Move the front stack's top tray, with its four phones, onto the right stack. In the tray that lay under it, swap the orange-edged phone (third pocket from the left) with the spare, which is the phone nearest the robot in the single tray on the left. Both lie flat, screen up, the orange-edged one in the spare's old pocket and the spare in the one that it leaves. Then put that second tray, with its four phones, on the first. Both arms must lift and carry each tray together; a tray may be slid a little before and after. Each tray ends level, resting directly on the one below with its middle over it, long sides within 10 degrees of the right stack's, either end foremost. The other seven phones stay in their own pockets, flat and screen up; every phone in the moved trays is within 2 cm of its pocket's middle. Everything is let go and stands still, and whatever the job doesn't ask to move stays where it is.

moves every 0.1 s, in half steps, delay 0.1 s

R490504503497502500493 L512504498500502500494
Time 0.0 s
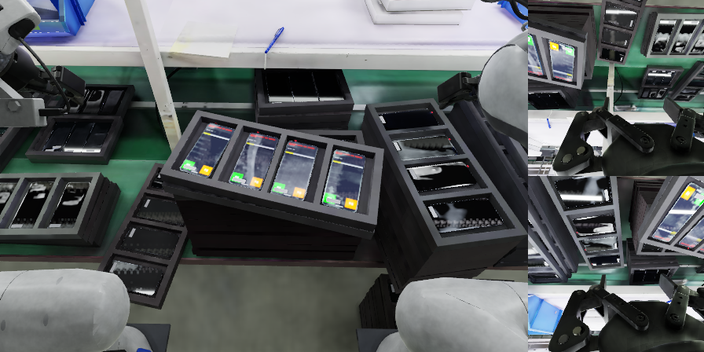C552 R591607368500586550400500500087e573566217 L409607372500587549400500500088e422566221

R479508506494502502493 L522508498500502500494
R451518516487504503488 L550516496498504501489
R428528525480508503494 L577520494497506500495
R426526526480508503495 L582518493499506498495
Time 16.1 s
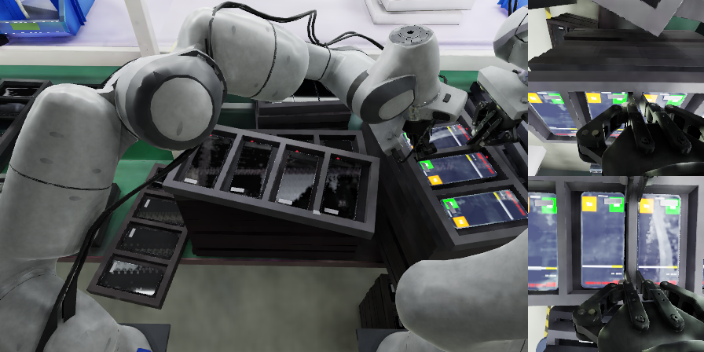C552 R631662394476597498485499599014e590544304 L598664388539592504487502599015e467579338

R518530526499504496490 L511516532504500505490
R518524519498504494490 L510510525504500505490
R516526513498504494490 L509512518502500506490
R516526510498504494490 L510512515502500506490
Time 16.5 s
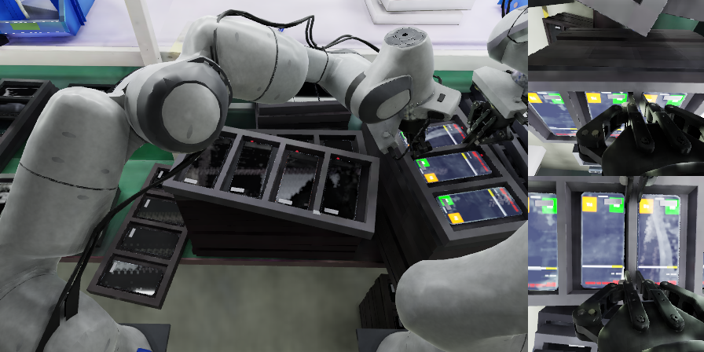C552 R631665398476597498485499599014e591545308 L599667392539592504486502599015e468582340

R516528507499506496490 L508514514502502506490
R515530503499506496490 L508514509504502505490
R514530502499506496490 L508516507504502505490
R514528499499504496490 L508512504504500505490
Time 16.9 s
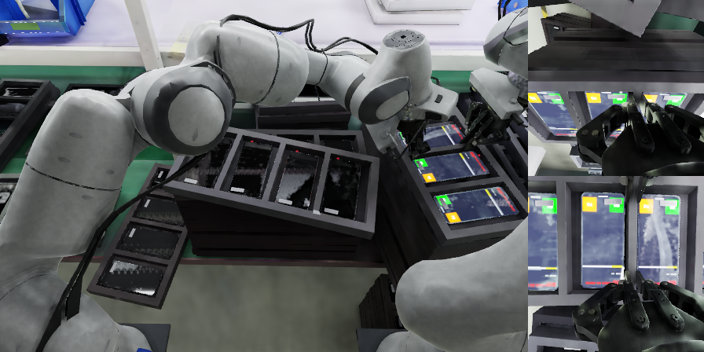C552 R632667399476597498486499599014e592546310 L599669394539592504487502599015e469584340

R514524499499504496490 L507510502
R516520497499504496490 L508504501
R516516497499504496490 L508502501
R516512497499504496490 L510498502
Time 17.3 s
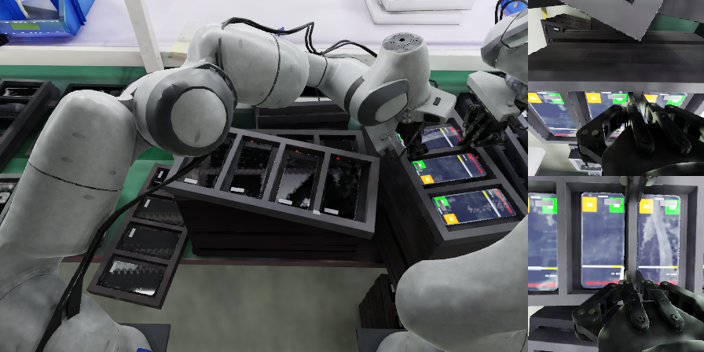C552 R631669399475597497486499599014e593547311 L599671394538592503487502599015e470585341

R516512497499504496490 L510498502
R516512497499504496490 L510498502
R516512497499504496490 L510498502
R515510496499504496490 L508496501
R513508494 L506496498
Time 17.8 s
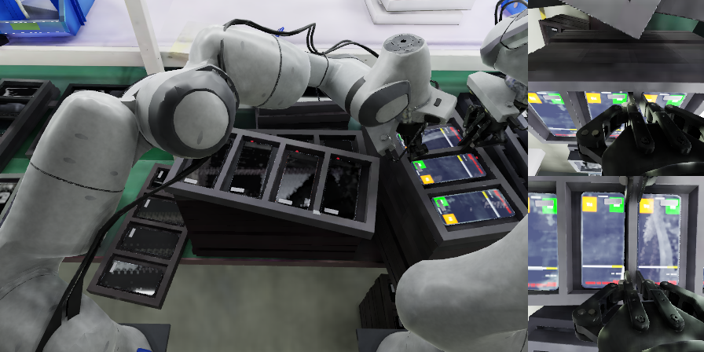C552 R632669399476597498487499599014e593547311 L599671395538592505487500599015e470586340

R509506495 L503494497
R507504497 L500494497
R505504496 L499494498
R503504497 L497496500
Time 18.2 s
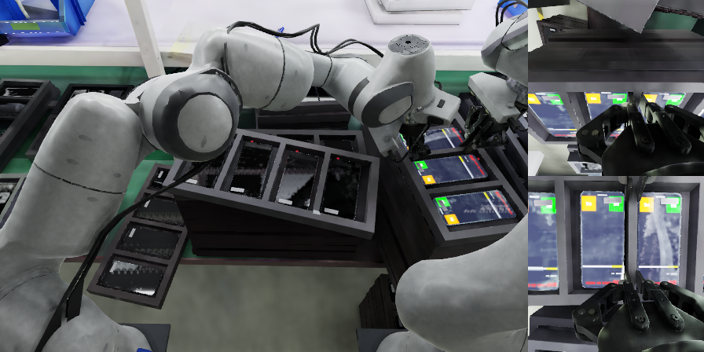C552 R633670399477597498488499599014e593547312 L600671394537593505487499599015e471586340

R503504497 L497496500
R503504497 L494498499
R502502496 L496498498
R502502496 L496498498
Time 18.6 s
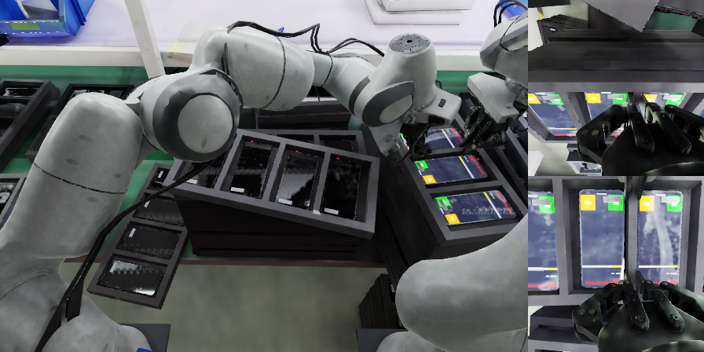C552 R633670399477597497488500599014e593547312 L600671394537593505487500599015e471586340

L496498498
L496498498
L496498498
L496498498
R502504499 L496504498
R502510499 L494510499
R502514499 L494514499
R502520499 L496520501
R502522499 L496522501
